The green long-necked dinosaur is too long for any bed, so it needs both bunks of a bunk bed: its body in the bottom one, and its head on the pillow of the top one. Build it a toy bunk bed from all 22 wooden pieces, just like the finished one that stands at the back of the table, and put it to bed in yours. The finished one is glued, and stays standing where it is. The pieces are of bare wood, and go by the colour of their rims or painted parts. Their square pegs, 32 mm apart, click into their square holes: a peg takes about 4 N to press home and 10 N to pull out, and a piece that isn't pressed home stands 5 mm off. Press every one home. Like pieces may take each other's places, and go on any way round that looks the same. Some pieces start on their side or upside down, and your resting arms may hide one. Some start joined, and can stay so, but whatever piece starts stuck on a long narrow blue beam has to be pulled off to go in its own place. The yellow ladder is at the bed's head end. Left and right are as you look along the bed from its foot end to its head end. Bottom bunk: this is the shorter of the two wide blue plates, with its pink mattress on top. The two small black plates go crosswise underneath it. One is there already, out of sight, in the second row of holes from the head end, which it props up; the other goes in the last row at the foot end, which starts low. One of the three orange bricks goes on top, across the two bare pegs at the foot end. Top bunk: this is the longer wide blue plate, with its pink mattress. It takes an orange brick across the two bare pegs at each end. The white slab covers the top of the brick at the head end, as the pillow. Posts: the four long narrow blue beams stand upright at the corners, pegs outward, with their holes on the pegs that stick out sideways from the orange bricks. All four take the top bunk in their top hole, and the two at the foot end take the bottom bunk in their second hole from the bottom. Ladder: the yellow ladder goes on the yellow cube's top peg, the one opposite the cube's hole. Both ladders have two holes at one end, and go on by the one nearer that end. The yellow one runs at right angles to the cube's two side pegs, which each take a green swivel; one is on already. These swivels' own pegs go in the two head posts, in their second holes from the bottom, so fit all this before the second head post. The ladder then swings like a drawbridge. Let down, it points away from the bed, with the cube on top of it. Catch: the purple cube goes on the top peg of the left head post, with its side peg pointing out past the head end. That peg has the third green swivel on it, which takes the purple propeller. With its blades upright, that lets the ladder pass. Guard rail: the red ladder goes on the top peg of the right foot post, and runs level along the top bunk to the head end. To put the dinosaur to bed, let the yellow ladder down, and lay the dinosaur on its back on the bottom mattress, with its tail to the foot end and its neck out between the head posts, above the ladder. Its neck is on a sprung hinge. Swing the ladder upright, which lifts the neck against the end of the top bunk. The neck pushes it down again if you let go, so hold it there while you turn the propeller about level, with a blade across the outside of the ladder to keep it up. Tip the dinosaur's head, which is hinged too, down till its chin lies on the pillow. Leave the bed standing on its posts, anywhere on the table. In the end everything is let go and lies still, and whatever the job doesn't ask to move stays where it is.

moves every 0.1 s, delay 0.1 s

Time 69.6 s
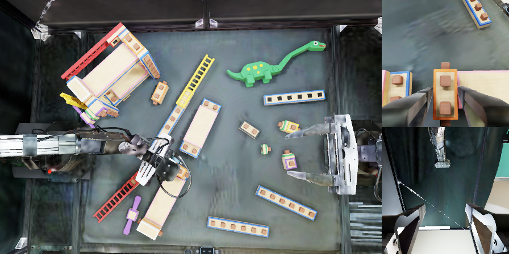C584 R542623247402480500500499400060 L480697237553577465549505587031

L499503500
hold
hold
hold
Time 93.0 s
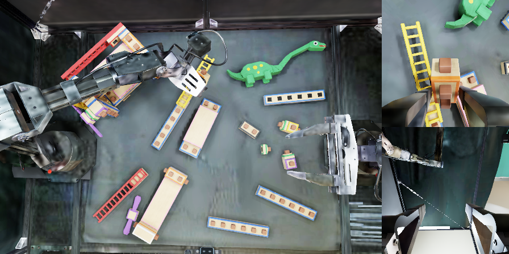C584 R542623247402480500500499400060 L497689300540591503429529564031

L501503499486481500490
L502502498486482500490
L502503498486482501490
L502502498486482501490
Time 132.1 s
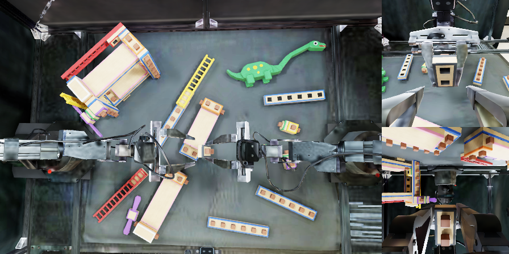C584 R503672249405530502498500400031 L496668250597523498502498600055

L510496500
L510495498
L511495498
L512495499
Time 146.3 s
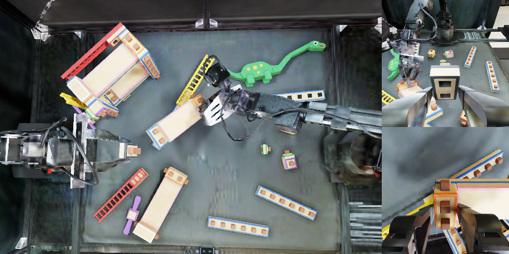C584 R498689284436575518431455443031 L460641250592539499502498600031

R494472497495511522490
R495472496495510522490
R498470496494509522490
R499471496493509522490
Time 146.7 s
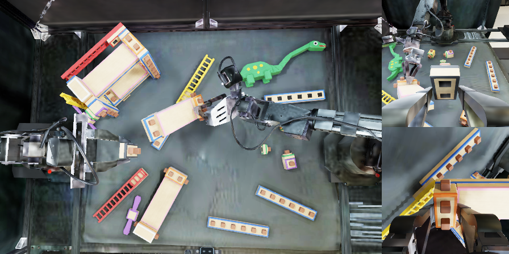C584 R497684283424561523436436458031 L460641250592539499502498600031

R501470495493508522490
R503470494493507522490
R505469494492507523490
R506469493492506523490
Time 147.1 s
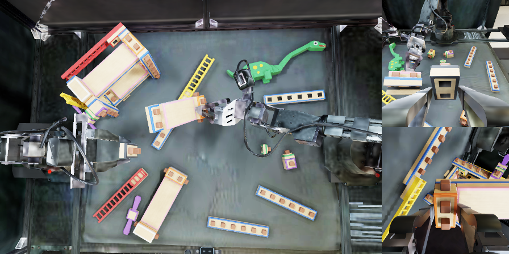C584 R499676281414544526450418473031 L460641250592539499502498600031

R509469492491505522490 L507506504508502500490
R510468492491504522490 L514512508515504500490
R512468491491503522490 L519517513520504500490
R514468491491502522490 L518521515521504501490
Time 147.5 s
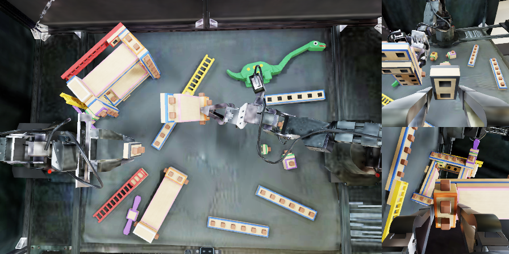C584 R502668279407526528470405488031 L463642251592539500506486599031

R516469490491501522490 L517521516521504501490
R518469490491500522490 L516521517521503502490
R512478493495500515490 L515520518520503501490
R506487497499500508490 L514518517521503501490
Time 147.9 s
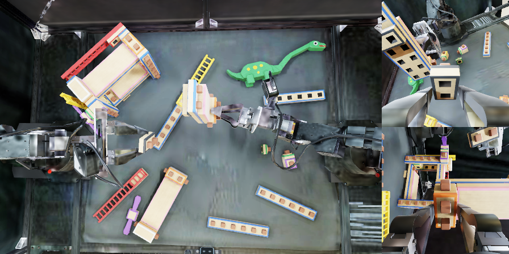C584 R508659276404505528495400502031 L470648257592539506513457589031

R501494499 L513517518520502501490
R500495500 L512515517521503501490
R500495499 L510514516522503500490
R500496499 L509513515522503500490
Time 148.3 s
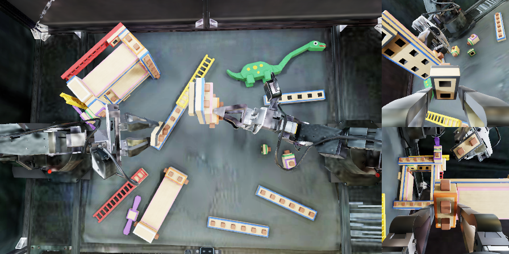C584 R509658276404504528497400503031 L475652263592537512516435574031

R500496499 L508511514522503500490
R500497500 L508510514521505500490
R500497500 L504507509513503500490
L501506504506498500490
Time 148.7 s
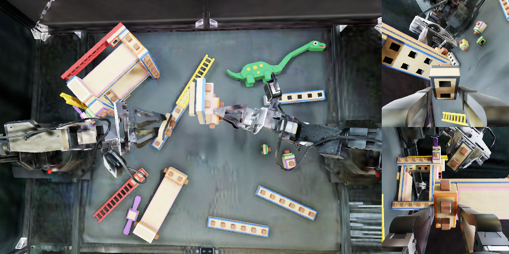C584 R509658276404503528498400502031 L478654268593534515521419555031

L502506504509498500490
L504506507516499499490
L506508510518498499490
L506507510517498498490
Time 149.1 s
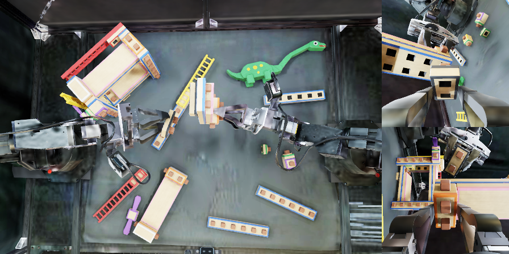C584 R509657276404502528498400502031 L480654270594530518522410537031

L505508509517499499490
L504508509518500500490
L504507509519501500490
L503505509520501500490
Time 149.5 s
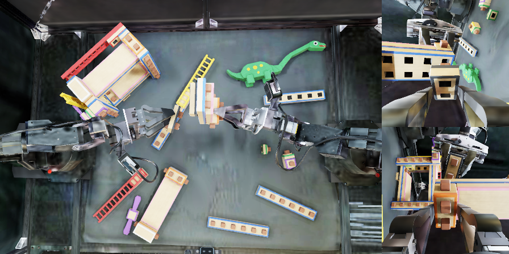C584 R509657276404502528498400502031 L483656273594525524522403514031

L505506507514501500490
L505506507508500500490
L505505506504499500490
L505502506503499500490
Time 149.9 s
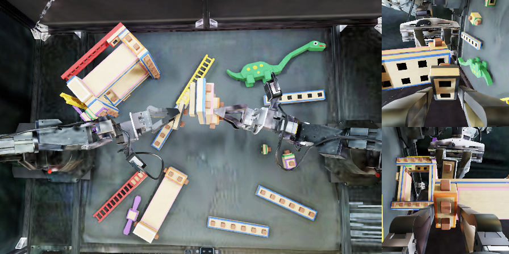C584 R509657276404502528498400502031 L486658275594523526523403500031

L506500505503499499490
L506499505503499499490
L506497506503499499490
L504497505
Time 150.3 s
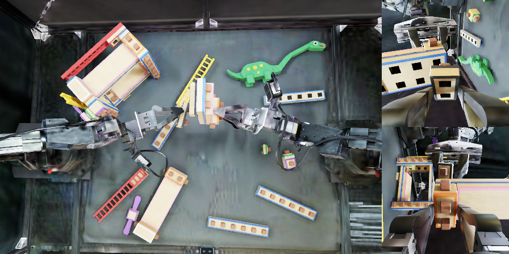C584 R509657276404502528498400502031 L488659276594522527524403496031

L501496504
L499496503
L499495502
L499496502
L499495502
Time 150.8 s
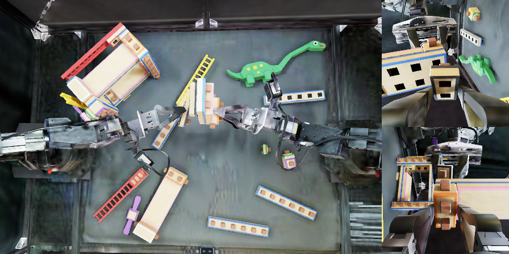C584 R509657276404502528498400502031 L489659277594522527525403494031

L498496502
L499497502
L499498501
hold
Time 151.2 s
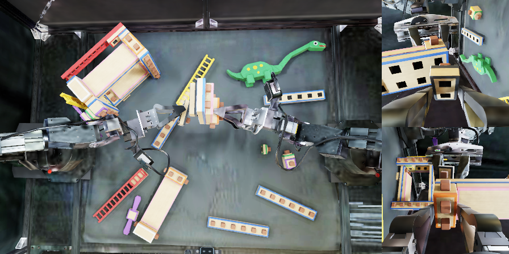C584 R509657276404502528498400502031 L489659277594522528524403494031

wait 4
L503500501
L505500502499501499490
L506501502
L507501503500502500490
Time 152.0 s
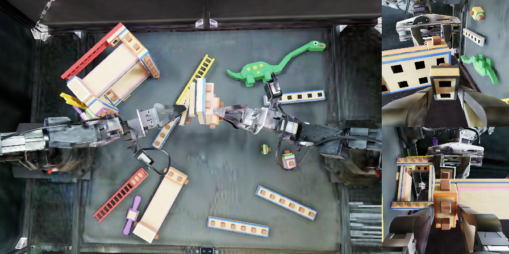C584 R509657276404502528498400502031 L489658277594521527523403496031

L508502503
L507502503
L505502502
L502501500
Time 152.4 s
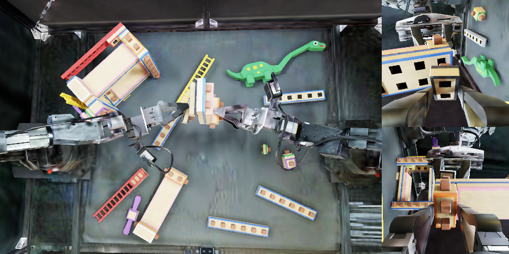C584 R509657276404502528498400502031 L492658278594520526522403496031

L501502500
hold
hold
hold
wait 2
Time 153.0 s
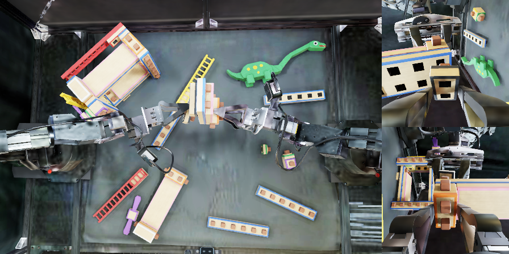C584 R509657276404502528498400502031 L492659278594521525523403495031

hold
L503499500500501499490
L505500501
L504499501
L502498500
hold
